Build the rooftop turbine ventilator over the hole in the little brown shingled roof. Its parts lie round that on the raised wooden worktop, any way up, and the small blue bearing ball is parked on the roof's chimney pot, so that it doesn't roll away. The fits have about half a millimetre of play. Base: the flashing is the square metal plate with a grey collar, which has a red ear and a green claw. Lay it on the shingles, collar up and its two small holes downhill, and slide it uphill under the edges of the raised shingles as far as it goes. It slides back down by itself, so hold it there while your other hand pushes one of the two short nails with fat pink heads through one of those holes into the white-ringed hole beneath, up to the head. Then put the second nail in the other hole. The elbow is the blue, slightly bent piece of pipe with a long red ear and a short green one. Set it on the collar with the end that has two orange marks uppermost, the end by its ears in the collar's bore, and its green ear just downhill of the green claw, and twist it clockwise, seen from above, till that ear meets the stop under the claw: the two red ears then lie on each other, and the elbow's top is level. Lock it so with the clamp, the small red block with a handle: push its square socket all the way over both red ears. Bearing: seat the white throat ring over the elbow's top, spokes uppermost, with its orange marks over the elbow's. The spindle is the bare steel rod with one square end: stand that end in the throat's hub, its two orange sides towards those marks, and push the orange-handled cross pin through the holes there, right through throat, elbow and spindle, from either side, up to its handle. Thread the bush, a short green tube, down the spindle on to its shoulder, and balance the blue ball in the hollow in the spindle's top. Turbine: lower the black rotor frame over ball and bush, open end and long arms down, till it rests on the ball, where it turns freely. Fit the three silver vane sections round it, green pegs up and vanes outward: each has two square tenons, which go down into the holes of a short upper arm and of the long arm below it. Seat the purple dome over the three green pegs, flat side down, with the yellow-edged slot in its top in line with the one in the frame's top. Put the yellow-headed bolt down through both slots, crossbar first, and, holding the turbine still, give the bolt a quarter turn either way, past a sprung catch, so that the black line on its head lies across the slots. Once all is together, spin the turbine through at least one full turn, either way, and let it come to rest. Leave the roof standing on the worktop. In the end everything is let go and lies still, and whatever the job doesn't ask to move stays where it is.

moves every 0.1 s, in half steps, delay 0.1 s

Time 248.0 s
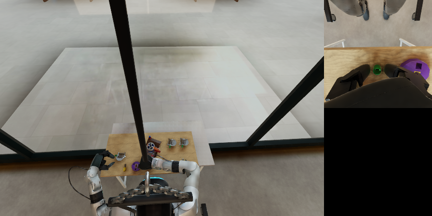C549 R480743333499600497400499496025e541696316 L430718333585546526478486597020e429720270

hold
R501502502504498499473
R501502502504498499473
R500500500502500499482
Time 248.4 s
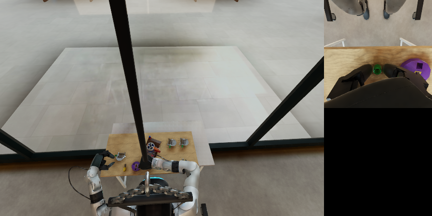C549 R480743333500600499400500495014e541696316 L430718333585546526478486597020e429720270

R500500500500500500490
R500500500500500500490
R500500500500500500490
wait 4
R500486500
R500472500
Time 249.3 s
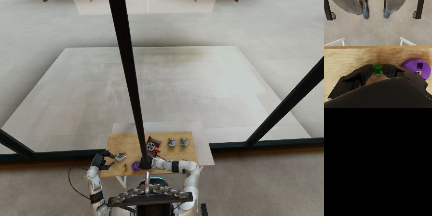C549 R480743333500600499400500496014e541696316 L430718333585546526478486597020e429720270

R486430527507504502490
R471394554515508506490
R471374576519518508490
R480372585516524508490
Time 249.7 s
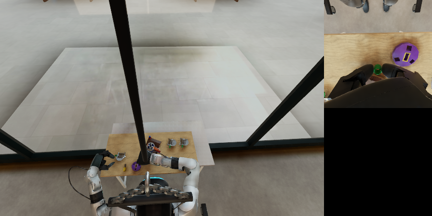C549 R476728341499600508400499498014e539688318 L430718333585546526478486597020e429720270

R506378592503538508490
R530384596493546508490
R548426577479546506490
R555460556472542504490
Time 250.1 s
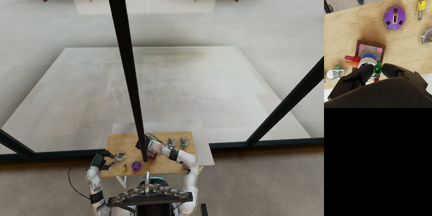C549 R479710356500600509402498521014e536680319 L430718333585546526478486597020e429720270

R540492532477528503490
R524500517485516504490
R512500508492508503490
R507498505497504502490
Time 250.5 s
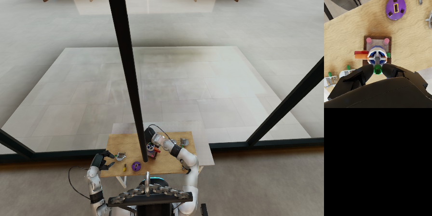C549 R484710359500600498405500533014e537679319 L430718333585546526478486597020e429720270

R504496505
R504496505
R504496505
R504496505
R502496503
hold
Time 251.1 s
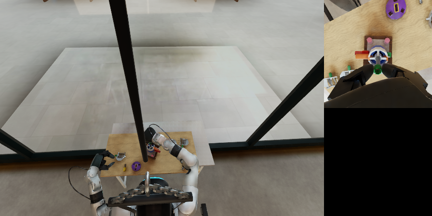C549 R484710359499600498406500533014e537679319 L430718333585546526478486597020e429720270

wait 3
R501506502500500497490
R502510503503500495490
R502510503503500495490
R500510500
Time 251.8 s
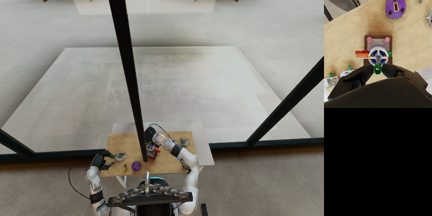C549 R485710360499600498406500534014e537679319 L430718333585546526478486597020e429720270

R497506500
R497504500
R497504500
R499506498
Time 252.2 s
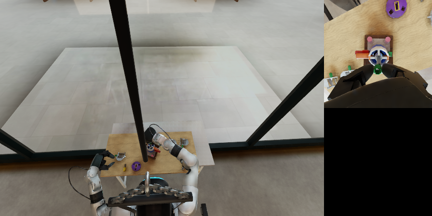C549 R485711360500600498406501534014e537679319 L430718333585546526478486597020e429720270

R499506498
R500508500
R500508500
R500508500
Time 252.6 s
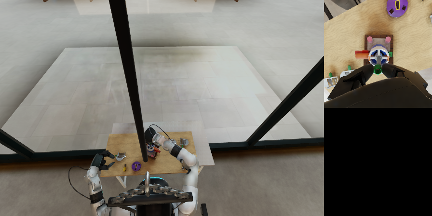C549 R485711360500600499406501534014e537680319 L430718333585546526478486597020e429720270

R499510498
R499512498
R500514497
R500520497
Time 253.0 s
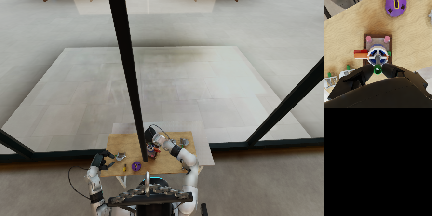C549 R485711360500600500406500534014e537680319 L430718333585546526478486597020e429720270

R500500500500500500490
hold
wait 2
R499498498498498497490
R499496498496498495490
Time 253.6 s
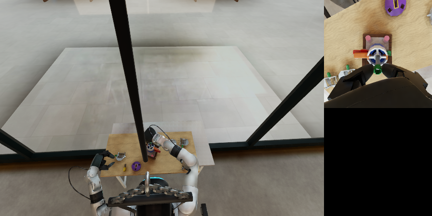C549 R485711360500600500406500534014e536680319 L430718333585546526478486597020e429720270

R502496499
R503498498
R502498496
R503496498
